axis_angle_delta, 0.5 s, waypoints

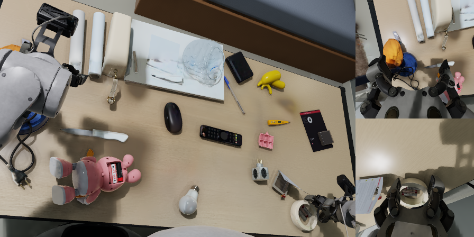R 227 -680 22, 20 -17 -96, -64 -77 0, 75. L 460 248 195, 57 -7 -82, -15 -99 -2, 121. Camera 135 213 836, 35 -36 -87, 4 -92 40

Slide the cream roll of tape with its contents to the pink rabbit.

right position: -0.5 0.3 0.0; rotation: -0.03 0.13 -0.99 2.1
